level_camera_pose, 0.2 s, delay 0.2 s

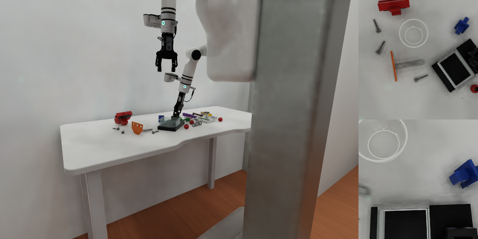R -15 224 976, -25 96 9, 33 0 95, 36. L -53 -19 808, -5 100 6, 80 0 60, 62. Camera 273, 0 24 97, 100 0 0
R496556494475596509533500595036 L487495452495600506580500560062

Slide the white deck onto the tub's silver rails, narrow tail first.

R498556491475596508529500596023
